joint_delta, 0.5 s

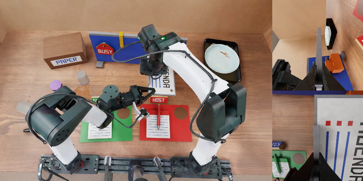R joints 31 106 97 -67 1 29, 353 -54 177, 22 10 -97, 0 -99 -10, 7. L joints -37 104 26 74 31 98, 276 -65 150, 38 -93 -5, 7 8 -99, 9. Camera -47 1 799, 45 0 -89, 1 -100 1

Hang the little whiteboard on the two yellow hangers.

R500501503498500500493 L500502499507500500579
